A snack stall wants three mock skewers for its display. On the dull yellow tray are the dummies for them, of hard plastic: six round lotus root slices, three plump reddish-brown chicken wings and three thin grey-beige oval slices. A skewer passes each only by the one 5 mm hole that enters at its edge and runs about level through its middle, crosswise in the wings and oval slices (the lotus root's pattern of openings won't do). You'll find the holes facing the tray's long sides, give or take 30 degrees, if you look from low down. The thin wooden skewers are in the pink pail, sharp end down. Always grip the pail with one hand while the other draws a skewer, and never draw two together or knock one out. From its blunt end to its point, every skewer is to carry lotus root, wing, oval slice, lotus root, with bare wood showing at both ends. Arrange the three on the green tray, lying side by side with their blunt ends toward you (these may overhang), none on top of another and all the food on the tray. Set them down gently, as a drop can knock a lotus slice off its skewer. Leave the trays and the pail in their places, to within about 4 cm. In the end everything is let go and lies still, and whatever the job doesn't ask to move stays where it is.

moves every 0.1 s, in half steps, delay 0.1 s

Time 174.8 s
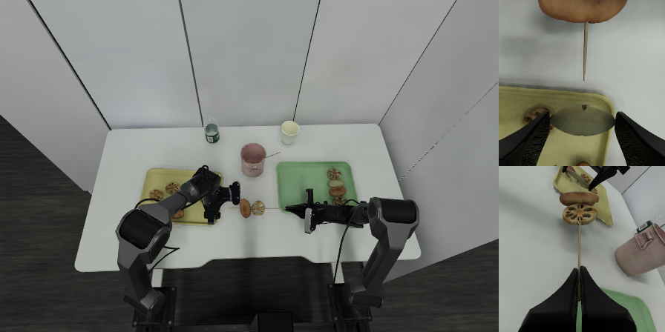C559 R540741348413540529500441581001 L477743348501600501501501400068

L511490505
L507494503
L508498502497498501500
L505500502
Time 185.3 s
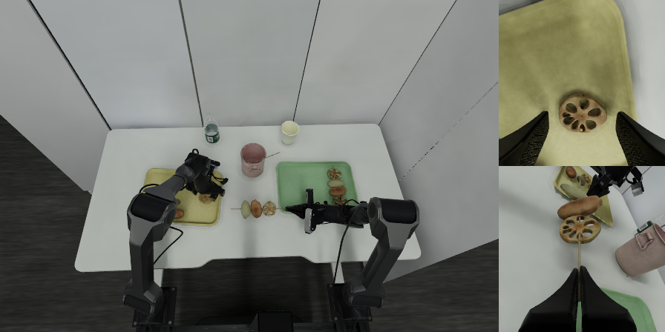C559 R540741348413540529500441581001 L466753365500600497594499466070

L499518497
L499510497
L499506497
L499506497
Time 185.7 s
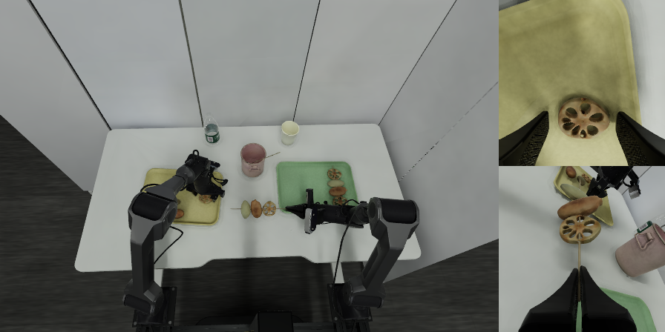C559 R540741348413540529500441581001 L466754365500600497594499466070

L499504497
hold
hold
hold
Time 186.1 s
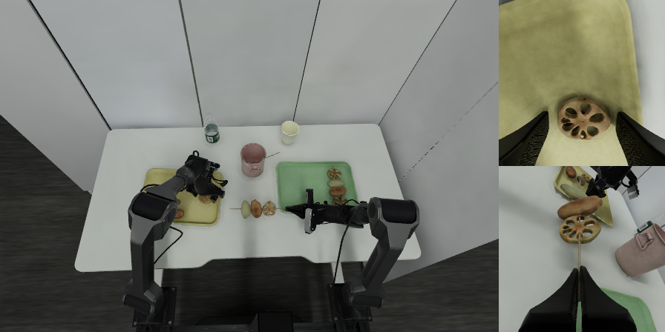C559 R540741348413540529500441581001 L466755364500600497594499466070

hold
L500500500502502501495
L500500500502500501495
L500498500500500500495
L500498500499500502495
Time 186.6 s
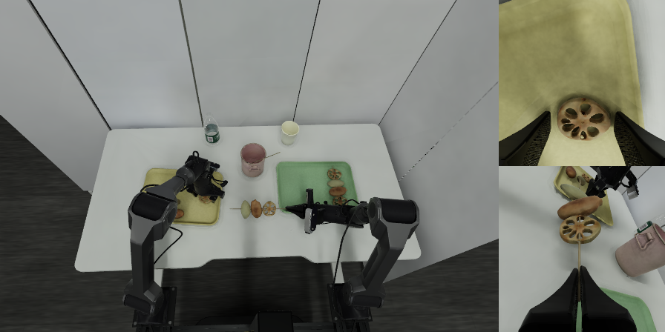C559 R540741348413540529500441581001 L465755364500600497594499465065

L500498500499500502495
L502498501500500500495
L502498501500502500495
L502498501502502501495
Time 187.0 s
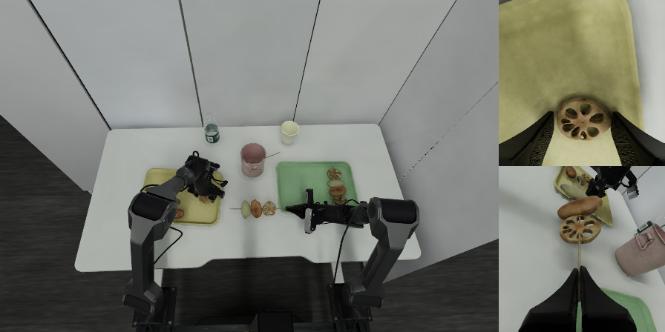C559 R540741348413540529500441581001 L465755364500600497594499465058

L502498501500500500495
L502498501500500500495
L502498501500500500495
L501500503502500501495
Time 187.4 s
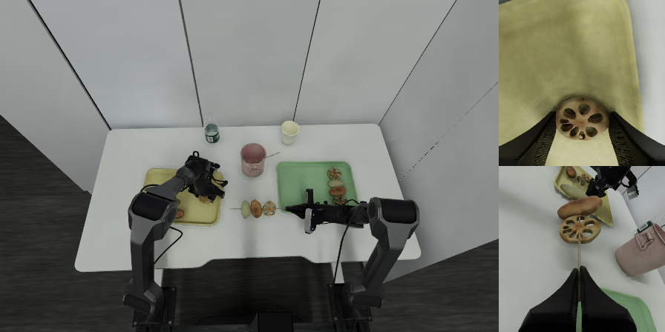C559 R540740348413540529500441581001 L466755364500600497594499465054

L501498503502500501495
L502462501500502500508
L501426498
L504422486502518501500
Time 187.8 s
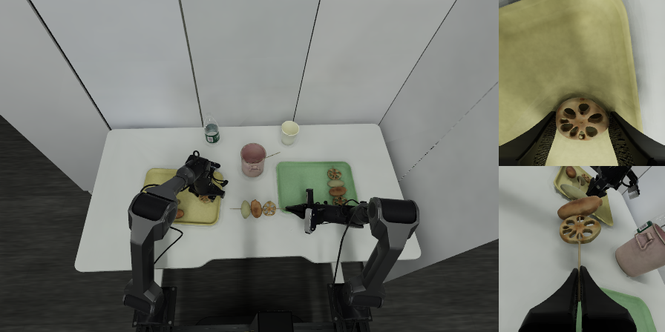C559 R540740348413540529500441581001 L466752364500600497594499465054

L506436477504534502500
L508460468503546503500
L506476463500548504500
L501482463498550504500
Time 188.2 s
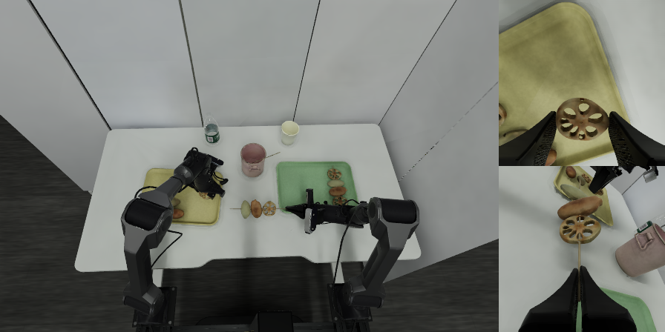C559 R540740348413540529500441581001 L468742362499600500585501447054

L501482465500550504500
L497484468500550504500
L498484471501550503500
L497488472501550503500
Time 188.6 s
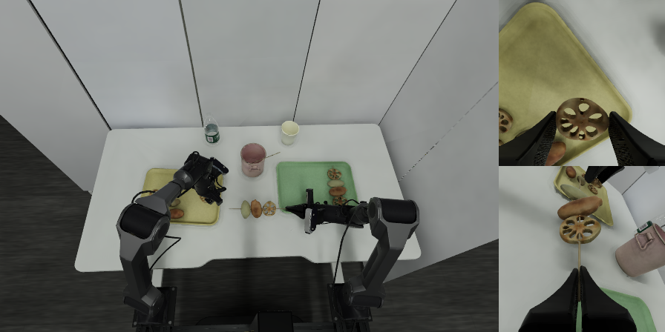C559 R540740348413540529500441581001 L469739357499600501567502426054

L498490475502550501500
L499496478502550501500
L500498480502550501500
L502504481504550502500
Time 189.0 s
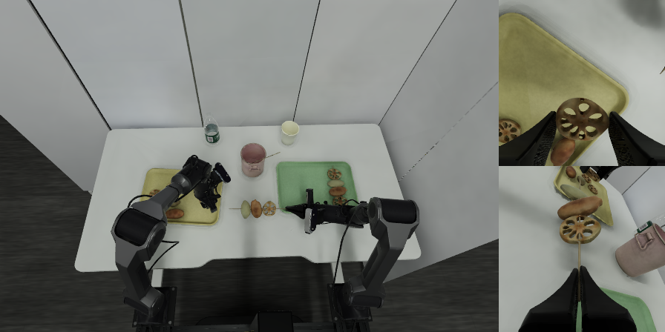C559 R540740348413540529500441581001 L468738354499600502545502411054

L503508479504550502500
L505512476503550503500
L505514476503550503500
L503510484501534503500
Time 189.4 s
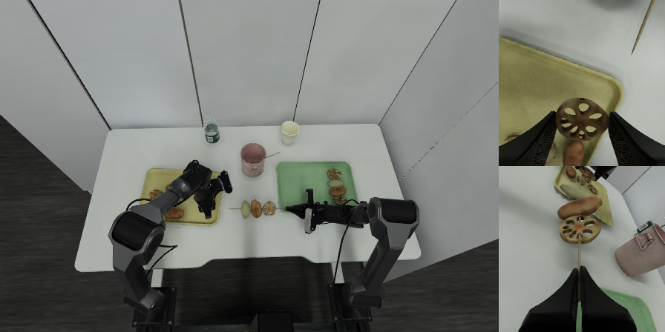C559 R540740348413540529500441581001 L470739350499600503519503402054

L508508488499524502500
L510506492497516501500
L513506491497514501500
L515506491496512500500
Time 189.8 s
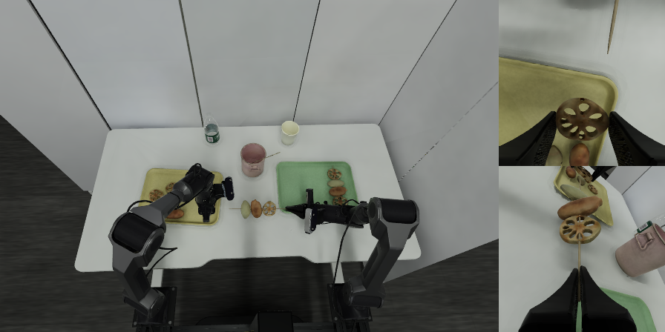C559 R540740348413540529500441581001 L471739349499600503508503400054

L515508491496512500500
L517508492495512502500
L512506492496508500500
L508506493496504500500
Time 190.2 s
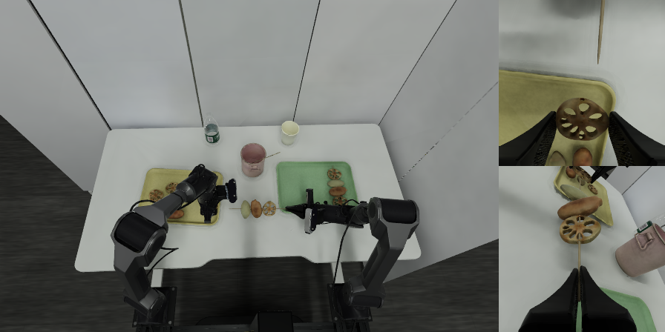C559 R540740348413540529500441581001 L474740348498600503502503400054

L502506495
L502504495
L502504496
L502504496
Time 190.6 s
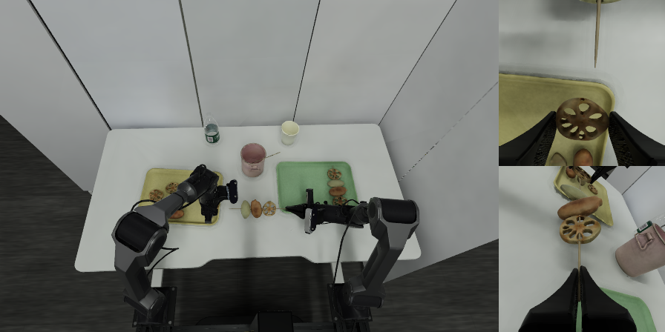C559 R540740348413540529500441581001 L474740348498600502501502400054

L502504496
L501504498
L499502497
hold
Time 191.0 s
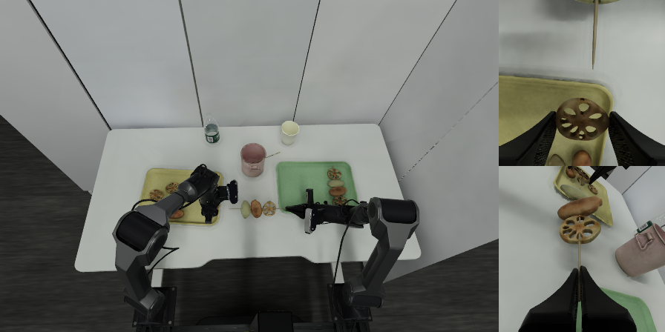C559 R540740348413540529500441581001 L474740348498600501501501400054

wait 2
L499494493504496500500
L496490485508494502500
L500490487506494501500
L503492493
L508496502502498501500
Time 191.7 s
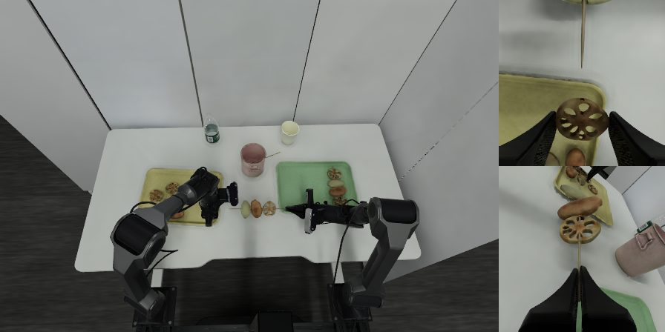C559 R540740348413540529500441581001 L474739345498600501503501400054

L513496501
L514494504
L514496504499498502500
L512498503
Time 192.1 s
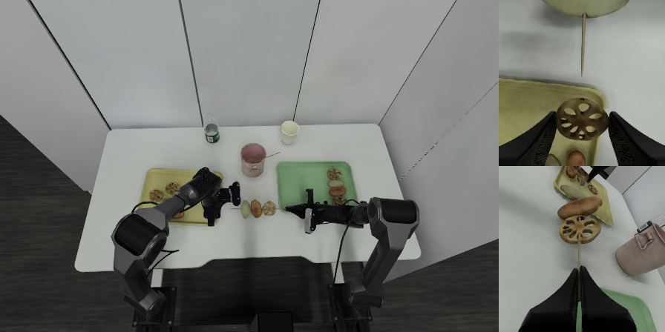C559 R540740348413540529500441581001 L477739346498600502503502400054

L505500502
hold
hold
hold
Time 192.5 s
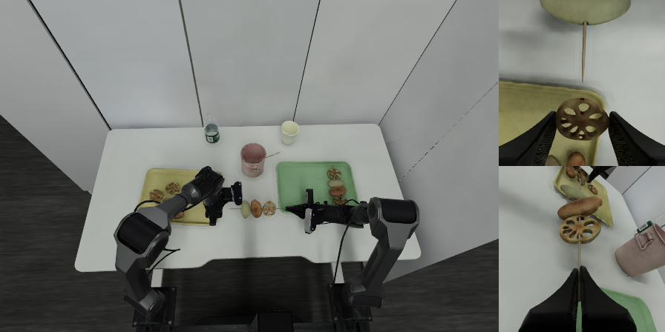C559 R540740348413540529500441581001 L477739346498600501503501400054

L504500502498500499500
L508500502498502499500
L511498501
L513498500496502500500
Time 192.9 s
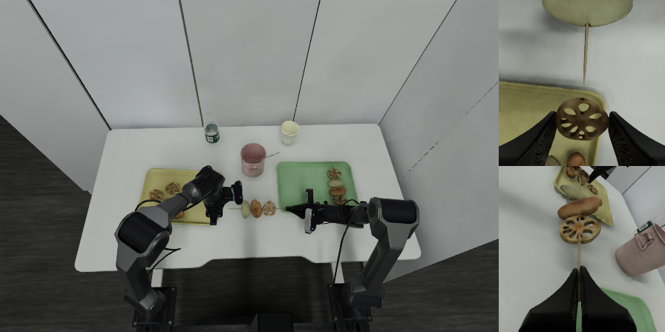C559 R540740348413540529500441581001 L478739346498600501503501400054

L513500500
L512500499
L512500499
L512500499496502498500
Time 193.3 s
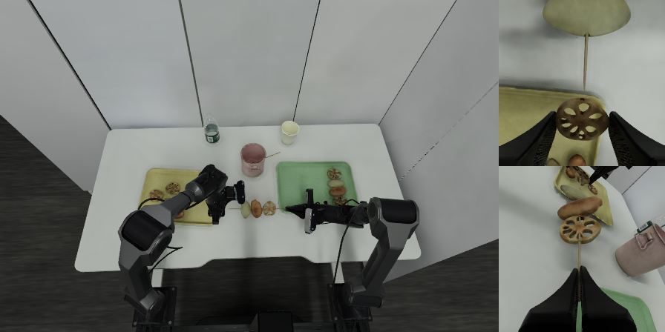C559 R540740348413540529500441581001 L480739346497600499502499400054

L512500499
L510500498
L512500499496500498500
L512500497
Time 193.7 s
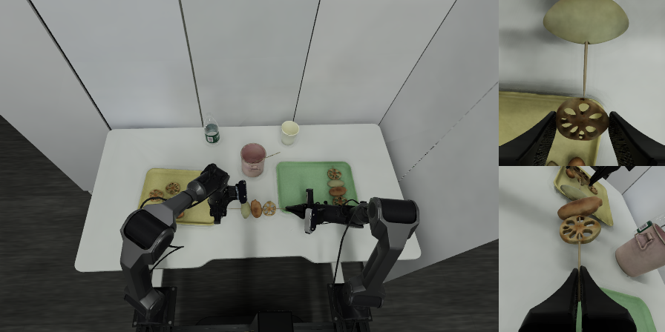C559 R540740348413540529500441581001 L481739346498600498502498400054

L514500498496500500500
L516500499
L522500499
L522500499
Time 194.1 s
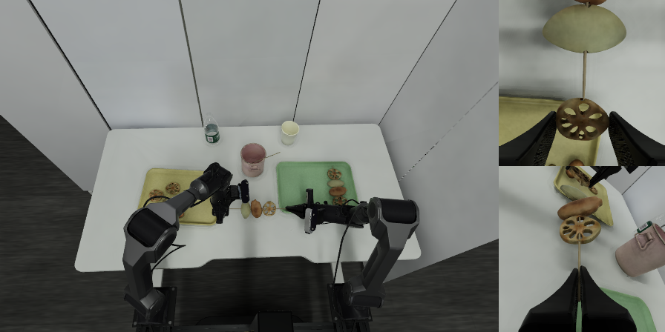C559 R540740348413540529500441581001 L483739346497600496501496400054

L527500499513498500500
L531498499526498501500
L537498501535500501500
L538498504538500500500
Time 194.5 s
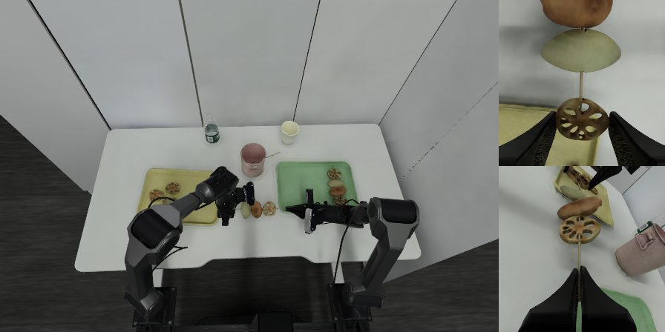C559 R540741347413540528499441581001 L488739345496600505502505400054

L537492501539498500500
L533488500536496503500
L528486497531496503500
L523486497527498504500
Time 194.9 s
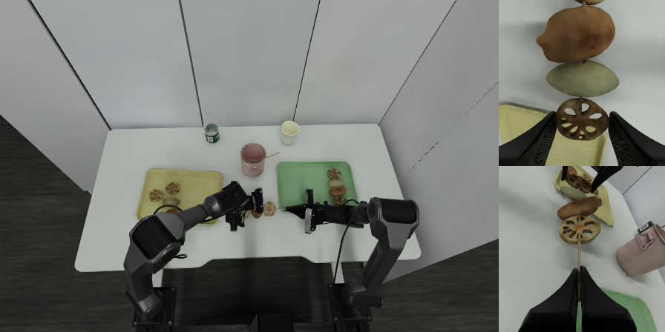C559 R540740347413540528499441581001 L494739345492597523503524403054

L519488498523498504500
L521488497519498502500
L521488497517498501500
R501504503 L519490498517498501500
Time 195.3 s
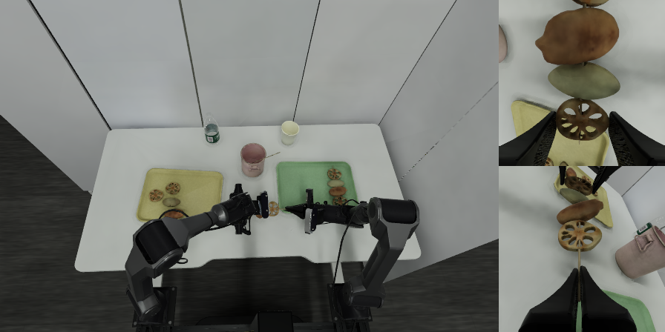C559 R540740347412539528499441581001 L497737345490594533503534406054

R501504503 L517492497516498503500
R502504501 L512494499513500501500
R502504501 L504496500506500501500
R502504501
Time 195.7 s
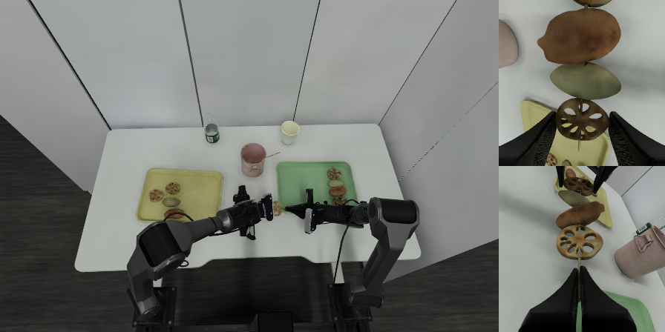C559 R540740347412539528500441581001 L499736345488591539504540408054

R502504501
R502504501
hold
hold
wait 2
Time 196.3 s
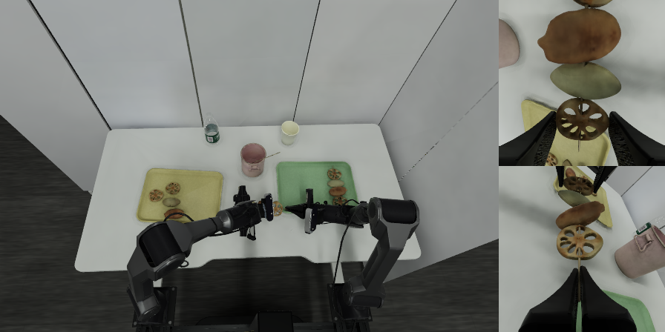C559 R540740347412539528500441581001 L499736345488591540504540409054

hold
hold
L498500499502500501540
L498500499502500501540
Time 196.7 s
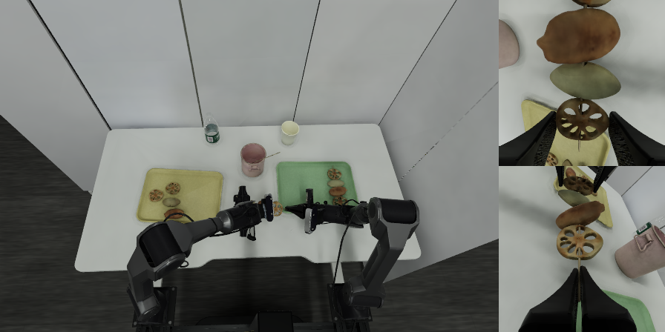C559 R540741347413540529499441581001 L499736344488591540503541409067

L498500499500500500532
R496492500 L499500502500500500512
R494492499
R495492498
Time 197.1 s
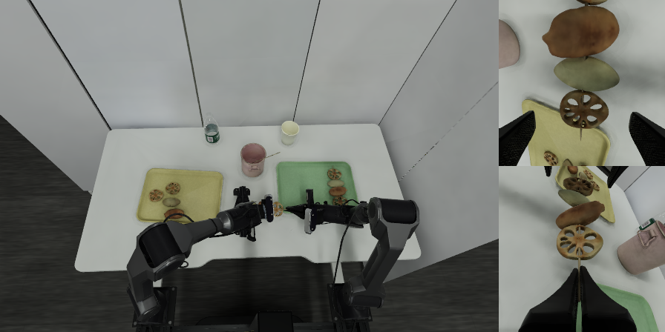C559 R540741348414542529499441581001 L499736344488591540503541409098

R496492498
R496496498
L475484493492500498500
L451466486485500500500
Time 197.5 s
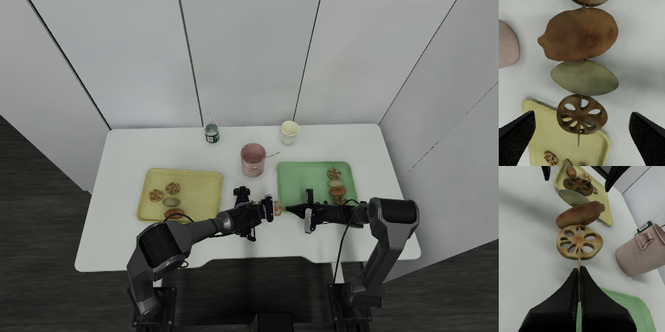C559 R540741348413540529499441581001 L499736344488591540503541409098

L450464484483500499500
L440474492480498495500
L428486502477496494500
R526494501496514498499 L427506524492496488500
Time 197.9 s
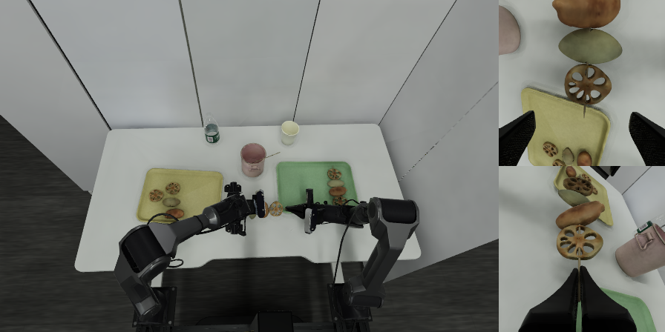C559 R540741348413540529499441581001 L489730344491594532505532405098

R551488499493528497499 L436522543513496482500
R551488499493528497499 L461522537518498484500
R555488499491534496499 L475518550527498479500
R559488496488538497499 L476514562531494475500
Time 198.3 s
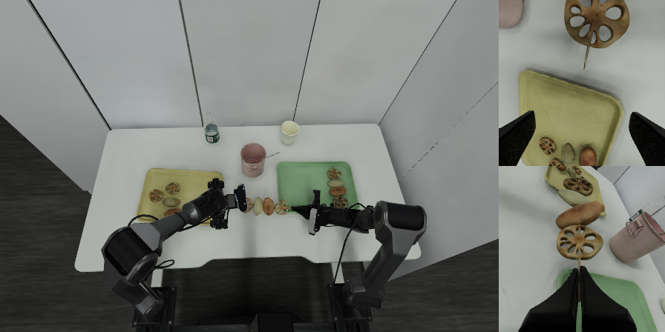C559 R546738347417541539510443582001 L480733349497593536510536407098

R560488494486546498499 L477512573535492467500
R558490494485548500499 L483510576534492465500
R549492494483550503499 L499504574529496461500
R544492496484550506499 L511504571524498456500
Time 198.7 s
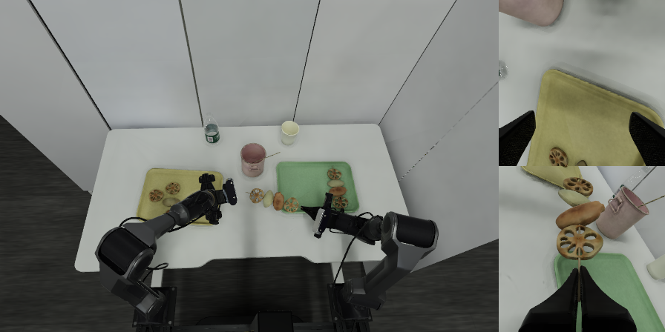C559 R555736346429544555530449581001 L475735361510584553522550416098

R534494498483550508499 L523508565517500453500
R528494502484548510499 L530512560511502452500
R520498505483548512499 L537512554503504451500
R515498505484546515499 L540512551498506451500
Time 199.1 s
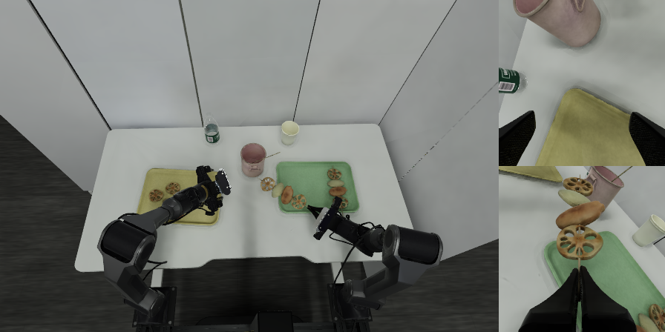C559 R559735347443546568554458573001 L478737371530574560535550421098

R513502506484546517499 L546508549495508449500
R512504508484546517499 L548506548492510450500
R512508508483546518499 L546506548488510450500
R514510508483546518499 L545506545487512452500
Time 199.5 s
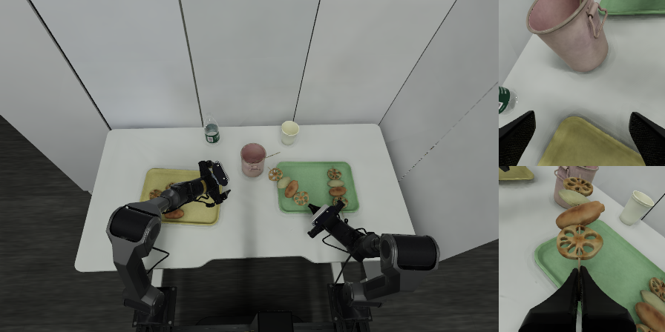C559 R560735348456547577573469561001 L484739379551566556543537417098

R516514507483546518499 L543508541484514453500
R520516505484546517499 L542510539481514454500
R524520500482546516499 L541512536481516454500
R528526497479546517499 L537514535481516456500
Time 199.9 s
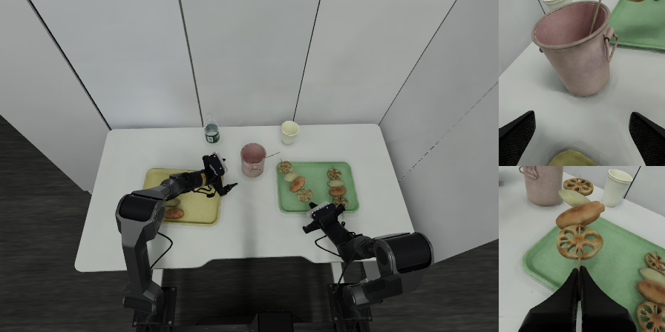C559 R562737350472549582589481542001 L490742386569555546544519412098

R534530493477546516499 L534516531480518458500
R535530492477546516499 L532516530480520458500
R539528491479544517499 L522510519486514469500
R539526491481544518499 L512504508492508483500
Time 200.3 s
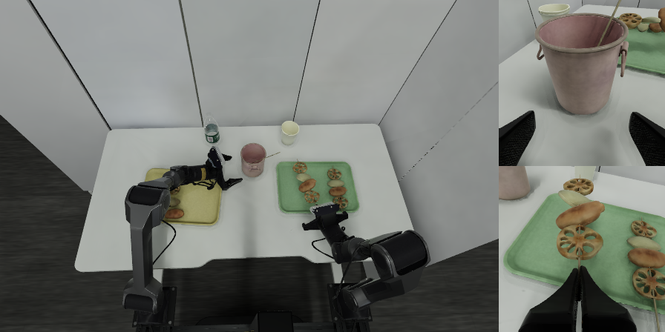C559 R568741349489557581598492519001 L495745391583543534538501407098

R529532494485534513499 L505498502497504492500
R518538495489524510499 L505496502
R512536499492516507499 L505496502
R503520503499508506499 L503498503
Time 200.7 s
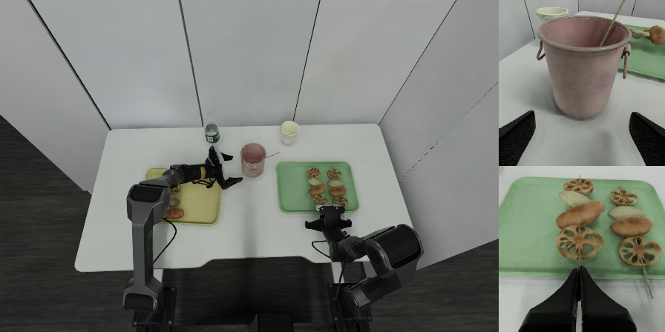C559 R573747347499563577600498503001 L495745391585541533537499407098

R498514504
R497514503
R495516502
R494512499
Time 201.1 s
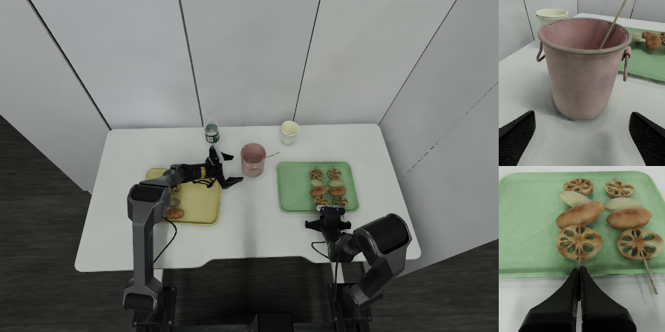C559 R573750348501563578600500500001 L496745391585541532536498407098

R495512498
R495516498
R495518496
R495512496
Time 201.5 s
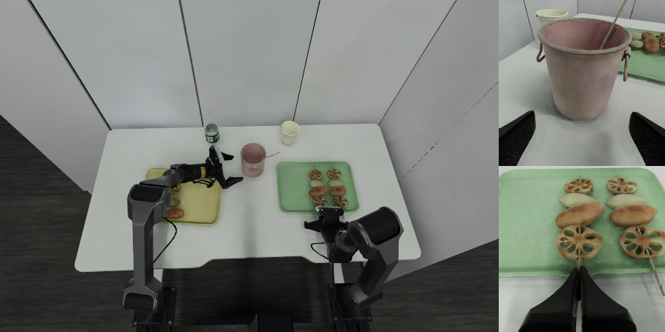C559 R573752348500562578600500500001 L496745391585541532536498407098

R495506496
R495504496
R495502496
R495502496
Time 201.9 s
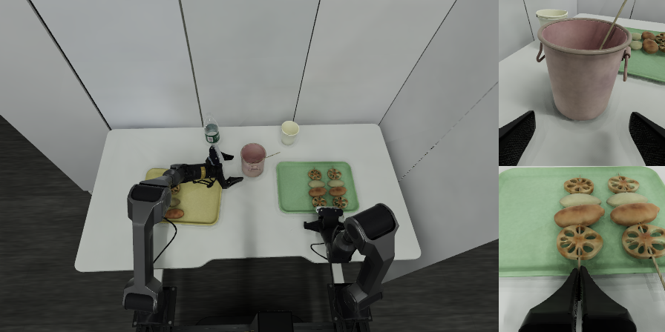C559 R573753348500562579600500500001 L496745391585541532536498407098

R496502494
R495502496
R497502497
hold
hold
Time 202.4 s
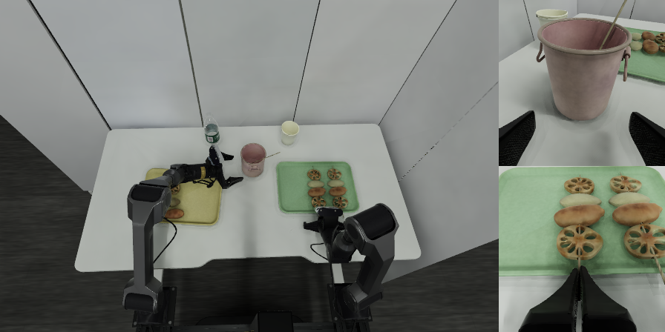C559 R572753348499562579600500501001 L496745391585541532536498407098

hold
hold
R501500498498500499525
R501500498498500499525
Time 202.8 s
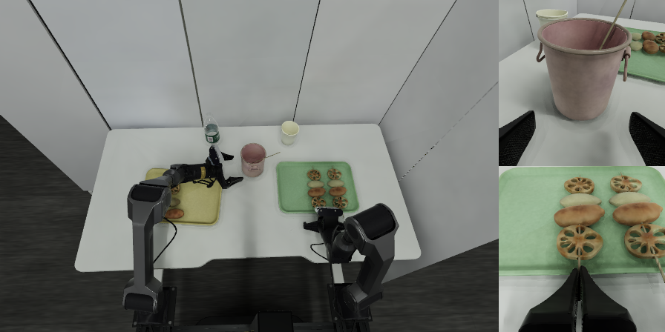C559 R572753348499562578600500501008 L496745391585541532536498407098

R501500498498500499517
hold
hold
hold
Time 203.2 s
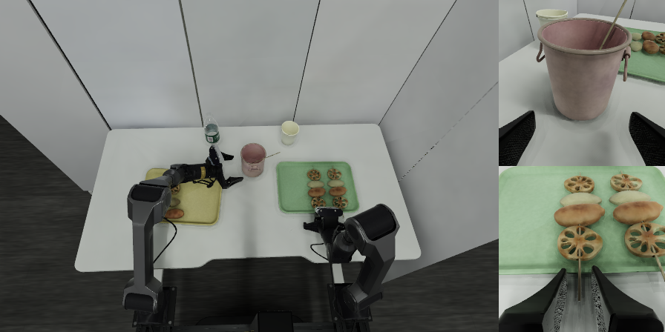C559 R572753348499563578600500501025 L496745391585541532536498407098

hold
R500464491
R498428479501498498500
R482428496500486491500
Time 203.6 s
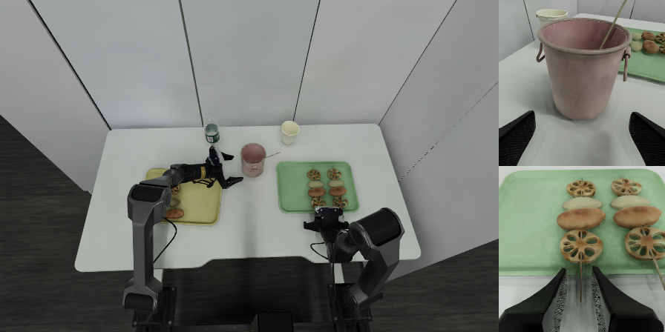C559 R572747347498561579600500502025 L496745391585541532536498407098

R467448514497474483500
R452464537499464478500
R445464552503460475500
R446464555505458476500
